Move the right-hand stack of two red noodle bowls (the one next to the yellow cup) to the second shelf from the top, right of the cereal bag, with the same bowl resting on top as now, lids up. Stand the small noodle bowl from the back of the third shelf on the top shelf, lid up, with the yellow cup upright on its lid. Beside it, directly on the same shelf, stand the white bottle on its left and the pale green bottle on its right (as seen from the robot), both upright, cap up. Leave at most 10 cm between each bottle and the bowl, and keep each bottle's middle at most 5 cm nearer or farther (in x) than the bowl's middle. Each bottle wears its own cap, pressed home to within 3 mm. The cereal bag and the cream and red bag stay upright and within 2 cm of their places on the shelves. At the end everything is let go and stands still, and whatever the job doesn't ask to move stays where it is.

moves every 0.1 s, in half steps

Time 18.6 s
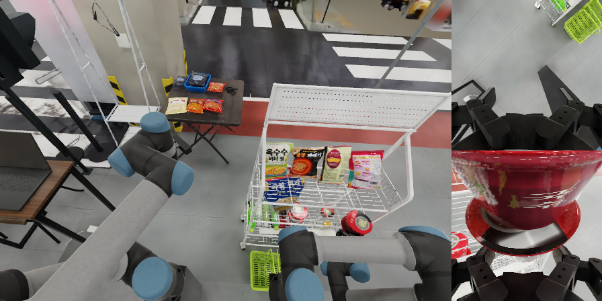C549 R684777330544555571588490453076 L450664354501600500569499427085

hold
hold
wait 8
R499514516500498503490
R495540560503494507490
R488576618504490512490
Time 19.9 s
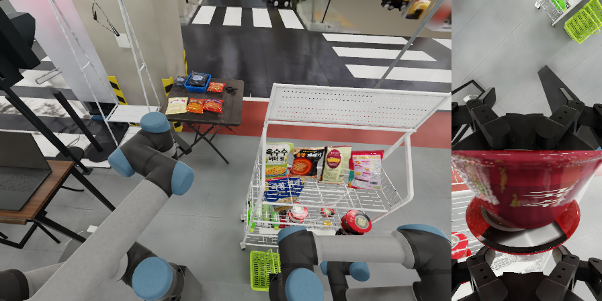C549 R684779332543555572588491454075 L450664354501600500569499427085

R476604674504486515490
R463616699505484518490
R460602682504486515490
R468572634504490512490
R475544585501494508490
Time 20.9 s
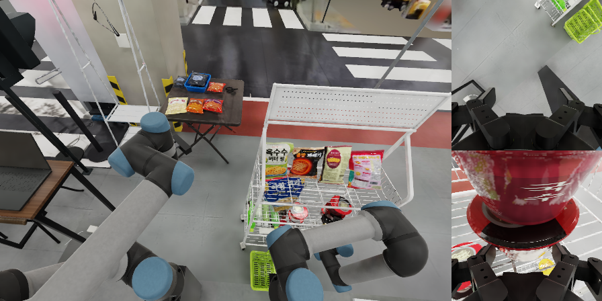C549 R679796361532556576592501461074 L450664354501600500569499427085

hold
hold
hold
R501498498500500497514
R501498498500500497511
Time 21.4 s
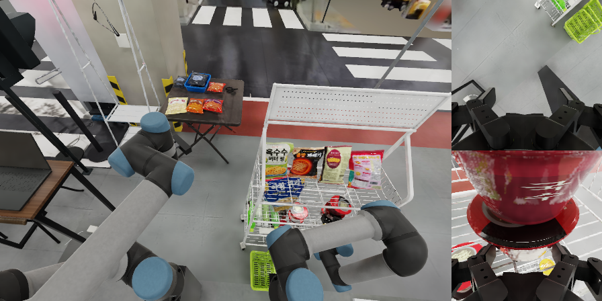C549 R679796361532557576592501461074 L450664354501600500569499427085

R501498498500500497511
R500498500500500500511
R500500500500500500511
hold
hold
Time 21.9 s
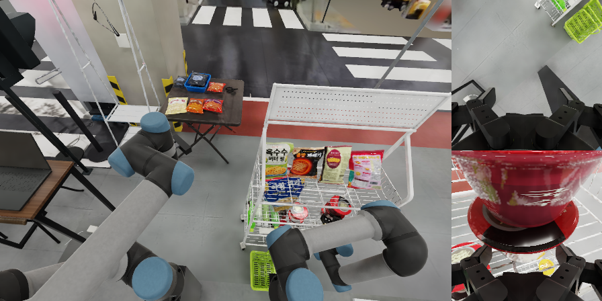C549 R679795361532556576592500461085 L450664354501600500569499427085

hold
R500492483501500498500
R499468438503500492500
R495434382508500486500
R489392331510502475500
R483358305514504466500
R479344310514508463500
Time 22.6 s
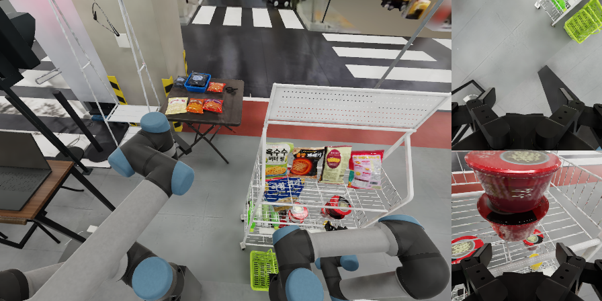C549 R677785343537551578592494461085 L450664354501600500569499427085

R481362345513508468500
R486398395510506475500
R492436438506504485500
R497464466504502491500
R500482483
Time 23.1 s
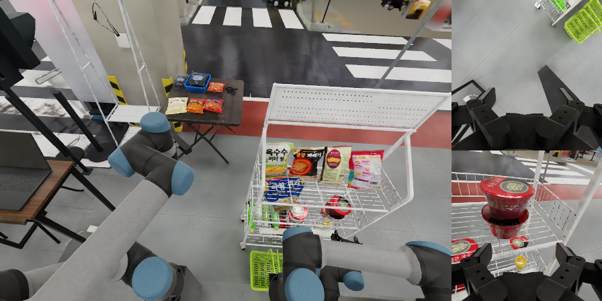C549 R675771328544542579590486458085 L450664354501600500569499427085

R501490491
R503494495
R502496497
hold
hold
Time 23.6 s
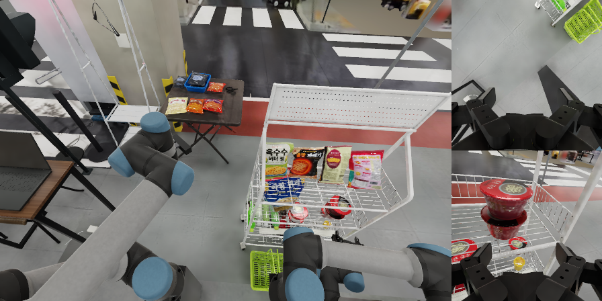C549 R675770327545541579589485457085 L450664354501600500569499427085

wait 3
R503508502
R511528505499502502500
R525558510498504503500
R539594518497504505500
R553632525497506508500
R564664535497508508500
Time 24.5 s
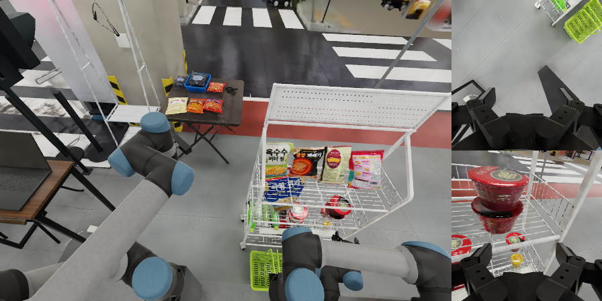C549 R680779328546543578589485456085 L450664354501600500569499427085

R568692545499512509500
R570712556500514510500
R568724567503516510500
R559728576504518508500
R549724583508518506500
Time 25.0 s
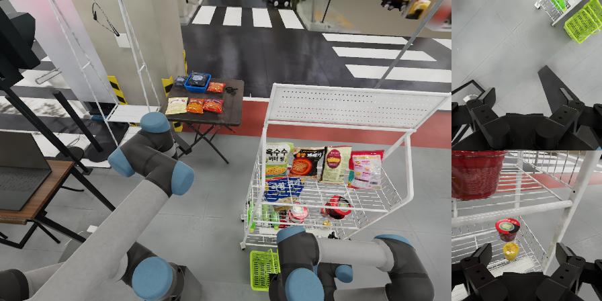C549 R691810336550545574586489449085 L450664354501600500569499427085

R537716587511520505500
R523700589514520505500
R509682589517518504500
R495660584517518504500
R486638576518516503500
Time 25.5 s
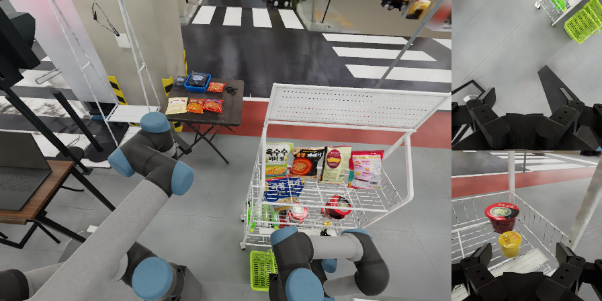C549 R695839349556541572580495440085 L450664354501600500569499427085

R479612566518514503500
R476588552515510503500
R478564538512508501500
R482542526507504500500
R487526515
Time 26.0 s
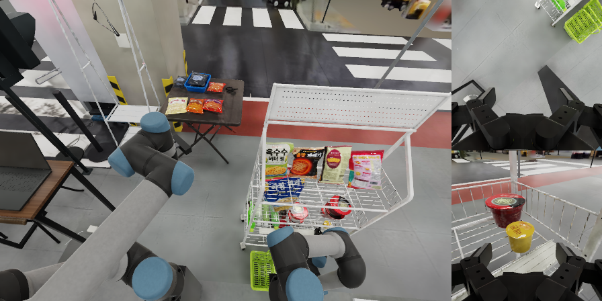C549 R694851356560536572577499436085 L450664354501600500569499427085

R489516509
R491510506
R490508503
R492506501
R492506501
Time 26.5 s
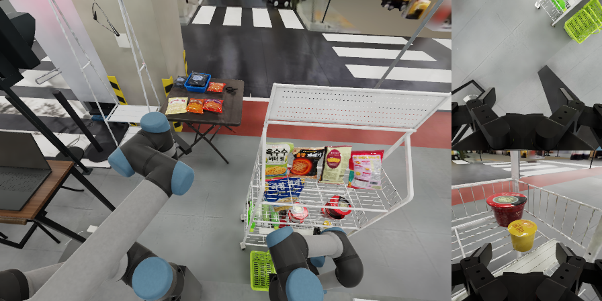C549 R693852357560535572577500436085 L450664354501600500569499427085

R494504501
hold
hold
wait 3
R508504506
R524516524
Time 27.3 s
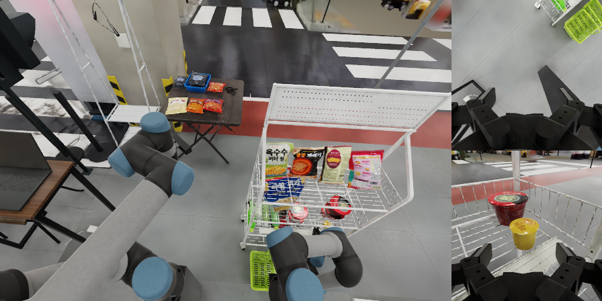C549 R692853357560536572577500436085 L450664354501600500569499427085

R543530547500498500500
R558540567
R563540578503496500500
R553532571
R537520552
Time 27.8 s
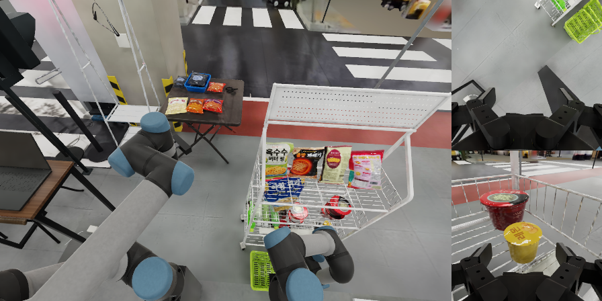C549 R699857365559535573577500437085 L450664354501600500569499427085

R523512533
R512506518
R506504509
R502504504
hold
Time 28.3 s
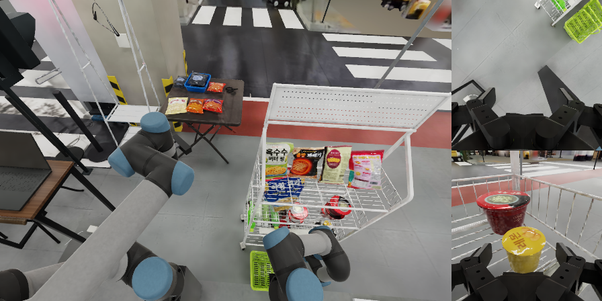C549 R702858369559534573578500437085 L450664354501600500569499427085

hold
hold
hold
hold
hold
R500498500500500500460
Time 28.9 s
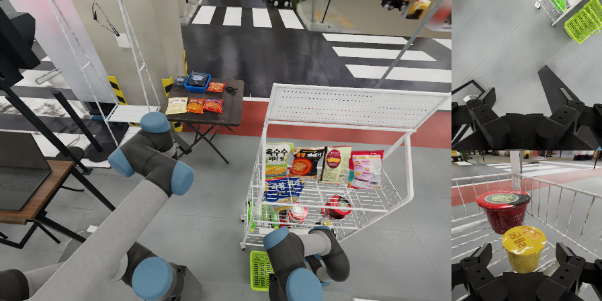C549 R702859369559534573578500437085 L450664354501600500569499427085

R500498500500500500460
R500498500500500500460
hold
R503496500500500500460
R503496500500500500466
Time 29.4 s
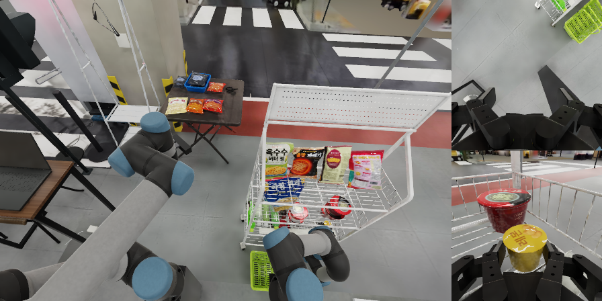C549 R702859369559535573578501437048 L450664354501600500569499427085

R503496500500500500480
R503496500500500500484
R503498500498500499485
R503498500498500499485
hold
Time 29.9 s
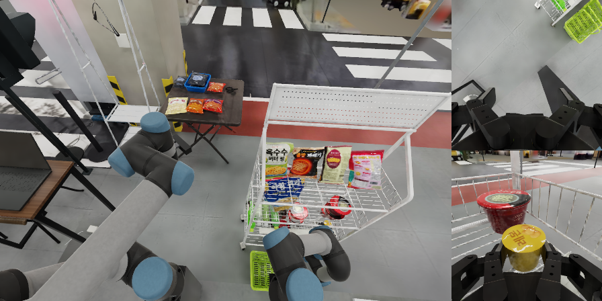C549 R702859369559535573578500437045 L450664354501600500569499427085

hold
hold
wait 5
R512460511503504495490
R532380527509516487490
R539338535513520482490
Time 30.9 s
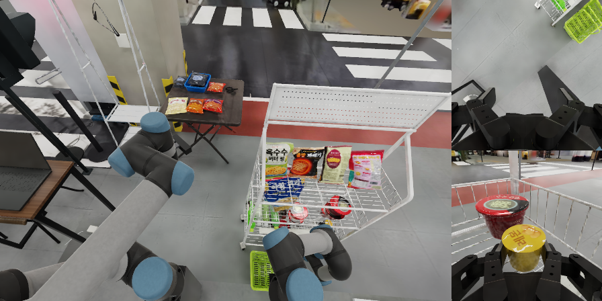C549 R704854370561533572576499436045 L450664354501600500569499427085

R534354531511518484490
R523392523508514489490
R510436514505508493490
R504466508
R501484506
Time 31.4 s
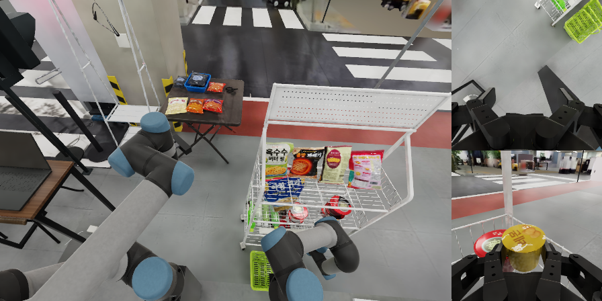C549 R707839373568527569572497430045 L450664354501600500569499427085

R500492503
R499496502
hold
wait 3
R506510523500502503490
R513524572498506510490
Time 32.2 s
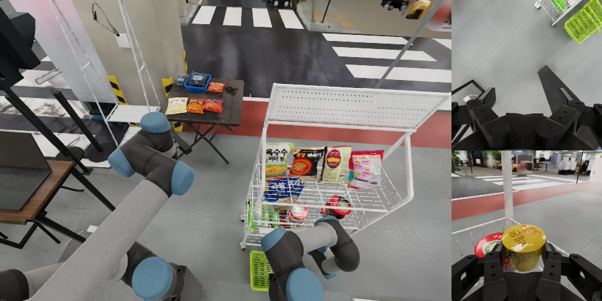C549 R708838374568527568571497430045 L450664354501600500569499427085

R513536624494512515490
R509538638493512517490
R503532612494510513490
R497522574494508508490
R497516539497504505490
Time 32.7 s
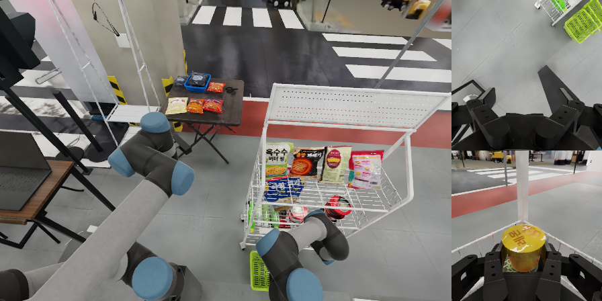C549 R710841390569532564568500427045 L450664354501600500569499427085

R496512517
R495510507
R496510502
R496508499
R497506498
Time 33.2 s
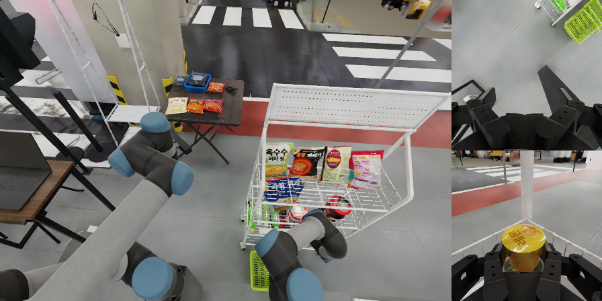C549 R709842392570534563567500426045 L450664354501600500569499427085

R500504497
hold
hold
hold
R501498498500500500540
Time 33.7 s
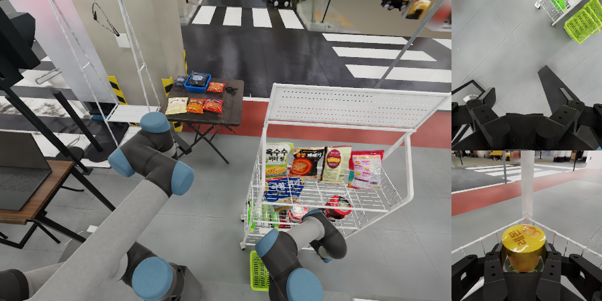C549 R709843392569534563567500426045 L450664354501600500569499427085

R501498498500500500540
R501498498500500500540
R503498500500500500540
R503496500500500500538
R503496500500500500523
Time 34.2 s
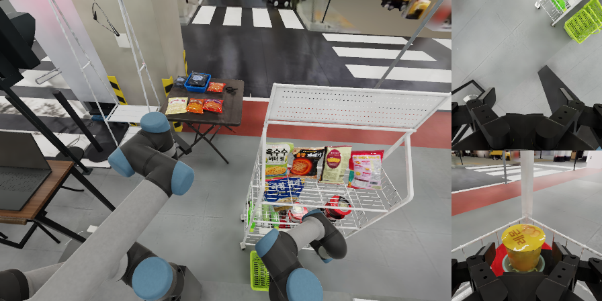C549 R709843392569534564567500426080 L450664354501600500569499427085

R502496501500500500509
R502496501
R502496501
hold
hold
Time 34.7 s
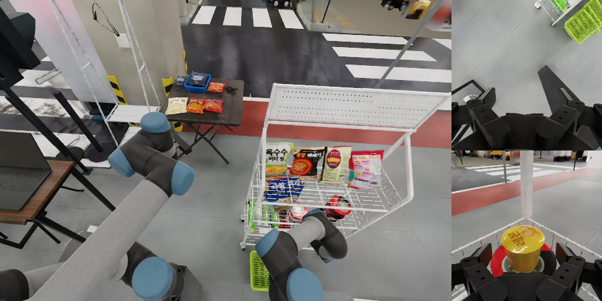C549 R709843392569534564567500426085 L450664354501600500569499427085

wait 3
R486516488496500502500
R454550458489500512500
R418578428481500521500
R408582419480500525500
R424564435483500520500
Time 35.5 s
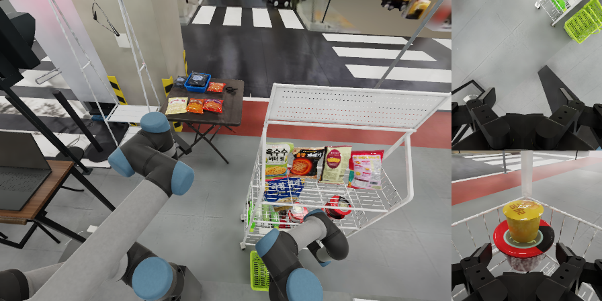C549 R702850386567542561567500426085 L450664354501600500569499427085

R449542454488500514500
R471522475494500508500
R486510488
R495504494
R497502498
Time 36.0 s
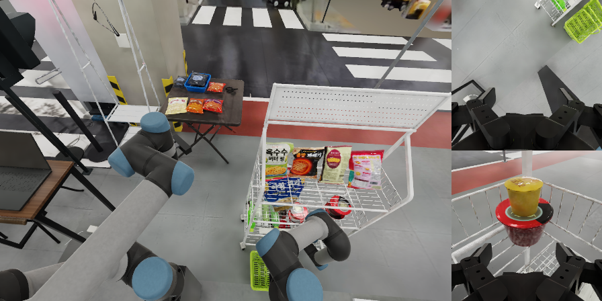C549 R697854381565548560567501426085 L450664354501600500569499427085

hold
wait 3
R508504506499500502500
R526518523494498505500
R548532543488496511500
R565544560484494516500
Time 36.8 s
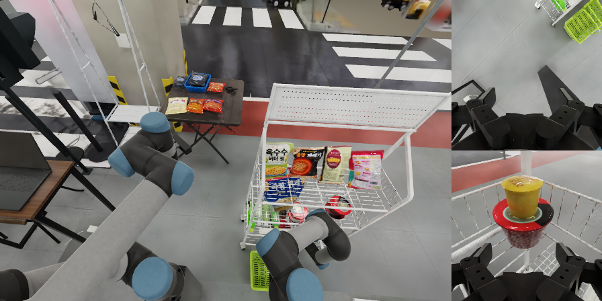C549 R700855383563550559568501426085 L450664354501600500569499427085

R568548570480492518500
R557544562484494516500
R537534545488494511500
R518524527493496507500
R505516513495498504500
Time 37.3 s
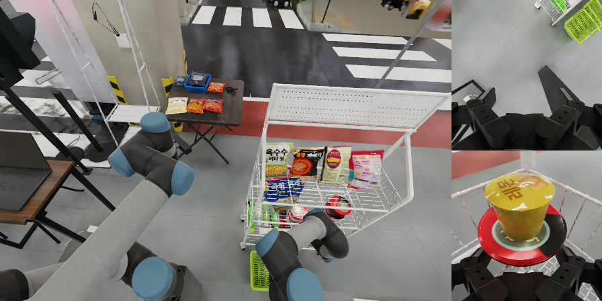C549 R708860391558558557570500428085 L450664354501600500569499427085

R498512506
R493510503
R492510501
R492508501
R494506501
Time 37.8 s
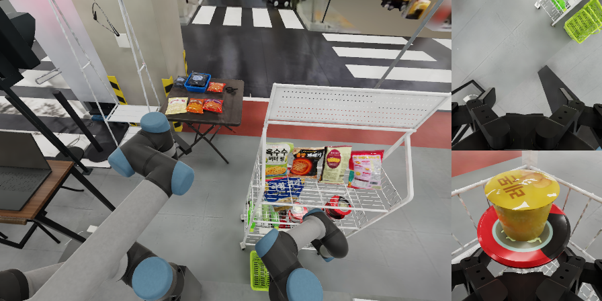C549 R708861392558559556570500428085 L450664354501600500569499427085

R494504501
hold
hold
hold
hold
hold
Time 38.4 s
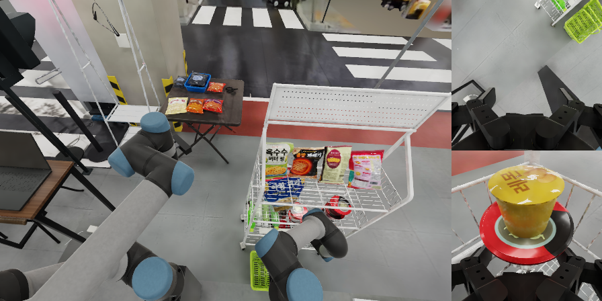C549 R708861392557559556570500429085 L450664354501600500569499427085

R503498500500500500466
R503498500500500500466
R503498500500500500466
hold
R503498500500500500473
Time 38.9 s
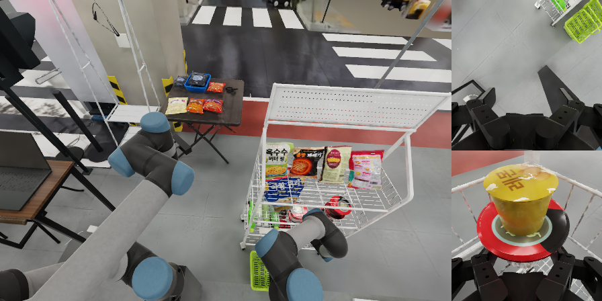C549 R708861392557559556570500429069 L450664354501600500569499427085

R503500500500500500482
R503498500500500500482
R503498500500500500482
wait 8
R498498489501498498490
R490490459502492497490
R475474421506486495490
R458454385510478490490
R441434364512474486490
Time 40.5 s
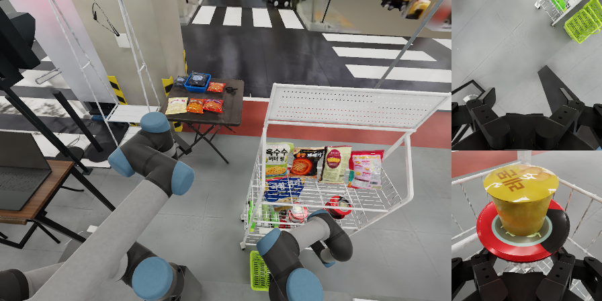C549 R705859384556557560574500432069 L450664354501600500569499427085

R431422364511474484490
R436426389510478485490
R451444424507486490490
R468462455505492493490
R482478477502496497490
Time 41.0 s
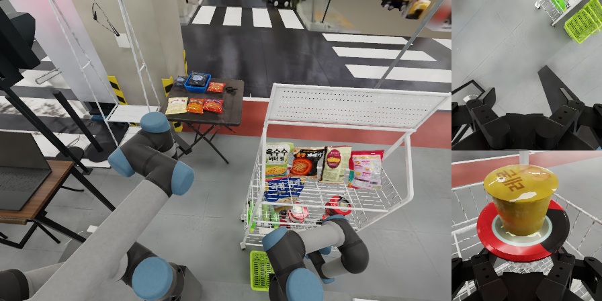C549 R698850369552551568580498440069 L450664354501600500569499427085

R492488490
R496494495
hold
hold
hold
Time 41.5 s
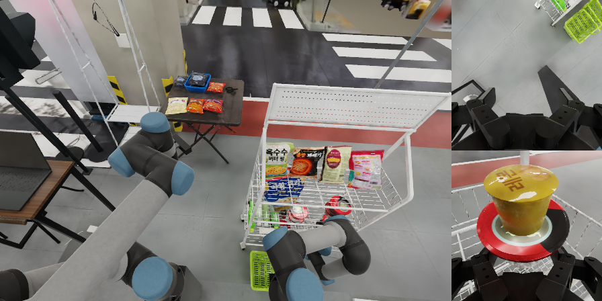C549 R697849368552551569580498440069 L450664354501600500569499427085

hold
R502498494
R506492470497500500490
R512480438493500503490
R515462398489500505490
R511444362487500505490
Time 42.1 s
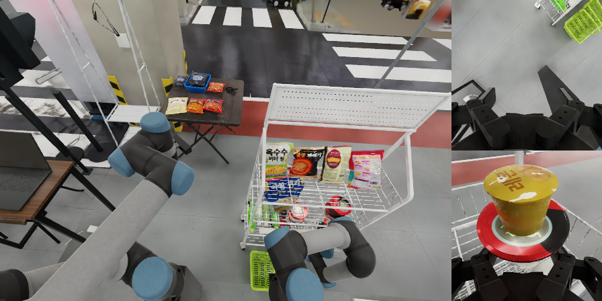C549 R698846361552552568580497440069 L450664354501600500569499427085

R504422334487498508490
R492402316486498510490
R476384310490498510490
R463370316493500510490
R453364330496500509490
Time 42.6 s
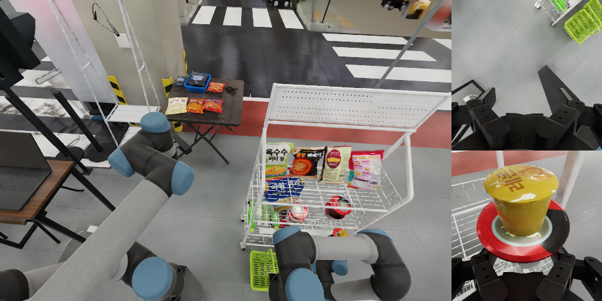C549 R697832334549559564581497441069 L450664354501600500569499427085

R448366354500502507490
R450382382501502506490
R459408415
R472438446
R482464470
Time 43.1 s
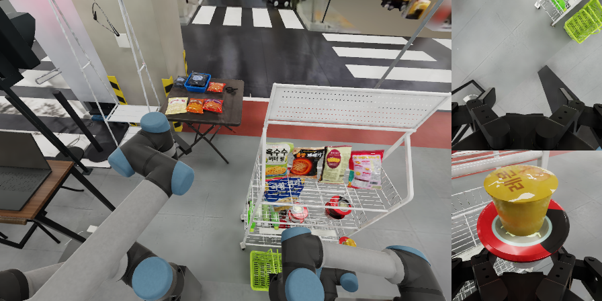C549 R691816318548560564580498441069 L450664354501600500569499427085

R490482486
R495494494
R497498498
hold
hold
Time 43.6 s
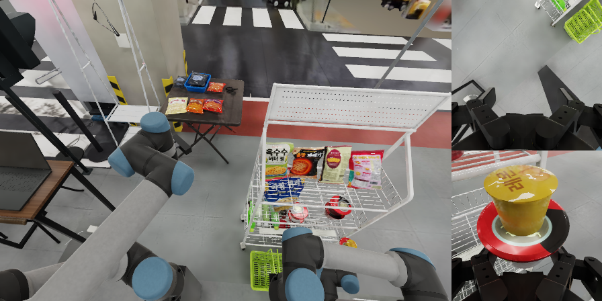C549 R690814316548560564580499441069 L450664354501600500569499427085

R502494501
R513474502
R530440502503500500490
R548400504
R560356508504502498490
R566314514505502496490
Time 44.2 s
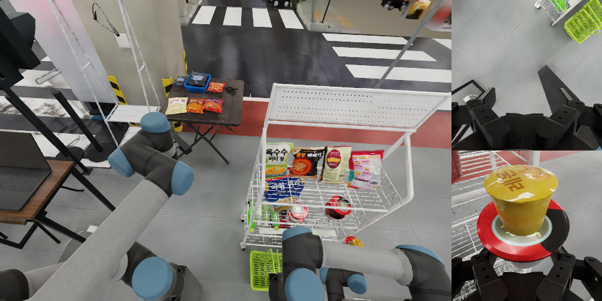C549 R694806316548559564580499440069 L450664354501600500569499427085

R564278520505502496490
R557248527508502496490
R537298524505502496490
R524284529507502497490
R506274533507502497490
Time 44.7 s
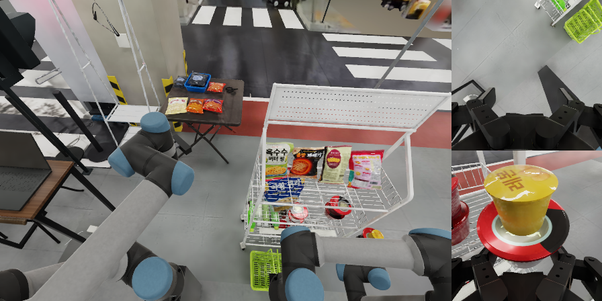C549 R703773318551556565579500439069 L450664354501600500569499427085

R489250541508502496490
R485300536507500497490
R467296540507500497490
R451298542507500497490
R435294545508500496490
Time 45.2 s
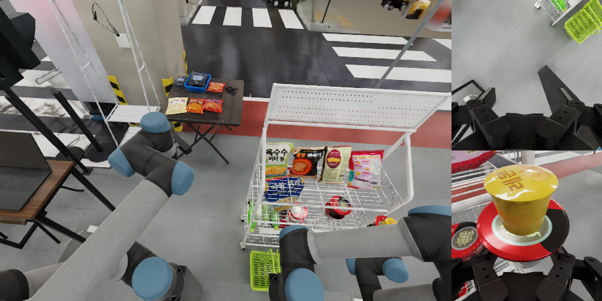C549 R700738324552553567579501438069 L450664354501600500569499427085

R419298546508500496490
R413318544508500496490
R414344540507500497490
R424378532507500497490
R441412525
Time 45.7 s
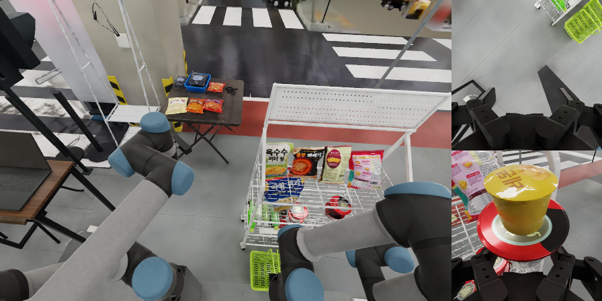C549 R689712329553549569578501438069 L450664354501600500569499427085

R460446519
R476470513
R487484508
R494494505
R497496505
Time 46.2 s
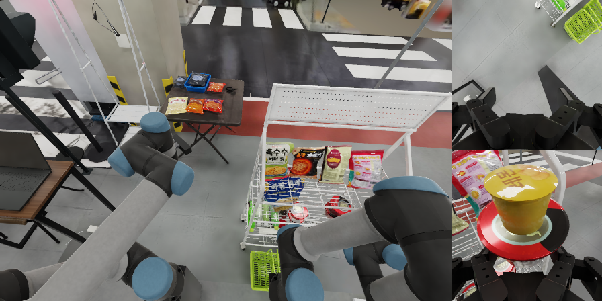C549 R685706331554548569578502438069 L450664354501600500569499427085

R498498503
hold
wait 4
R492514519497496500490
R464544565493488503490
R423582624488474506490
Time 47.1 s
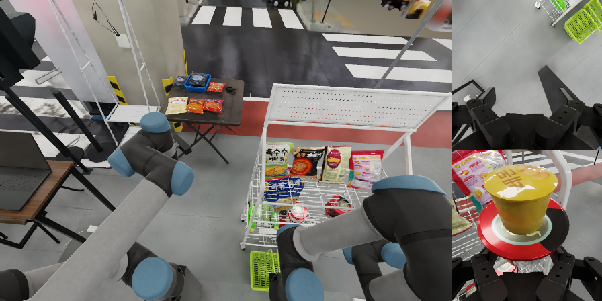C549 R683708334552549570580502440068 L450664354501600500569499427085

R382614672483464507490
R397598648485468507490
R382604647484466506490
R396586618488472504490
R423564583492480501490
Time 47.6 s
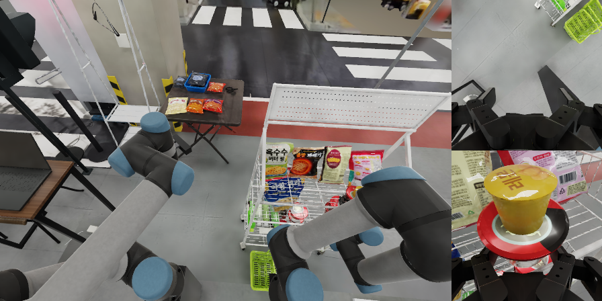C549 R667722356538556574589501454068 L450664354501600500569499427085

R451542553494488501490
R473524528497494500490
R488512514
R497506505
hold
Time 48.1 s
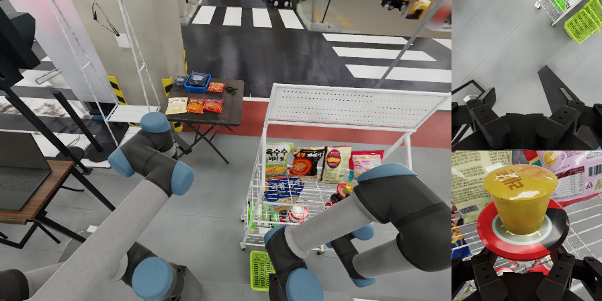C549 R662726361534558574591501458068 L450664354501600500569499427085

hold
hold
R503500500500500500516
R503498500500500500516
R501498498500500500516
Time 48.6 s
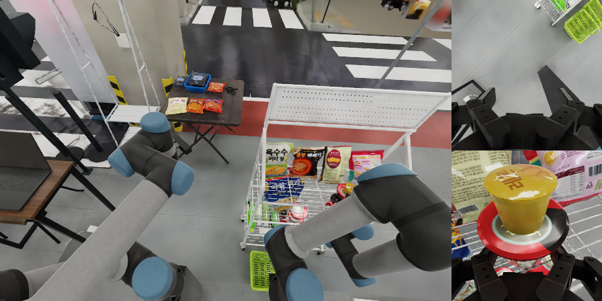C549 R662727361534558574591500458068 L450664354501600500569499427085

R500500500500500500516
R500498500500500500516
hold
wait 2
R496492488
R484472460498498499500
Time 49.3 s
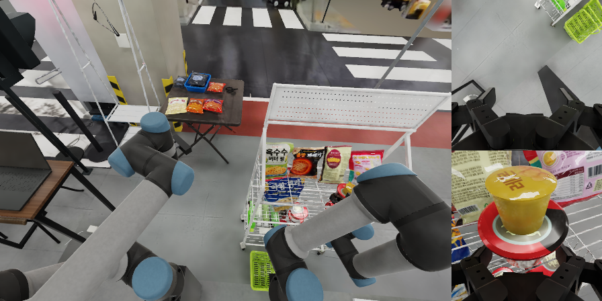C549 R662726361534558574591500458084 L450664354501600500569499427085

R463450423497496500500
R438432393498496499500
R416424380498494499500
R405430387501496498500
R413448412
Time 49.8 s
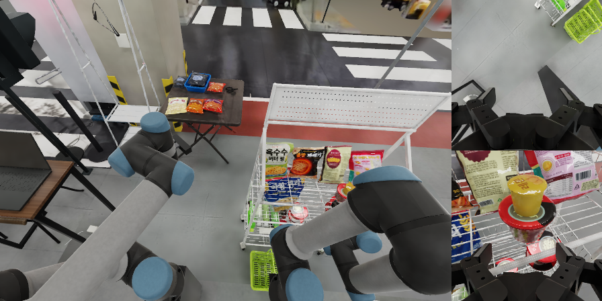C549 R655717348533558574591499460084 L450664354501600500569499427085

R435468443
R460484467
R477494484
R489498492
R493500495
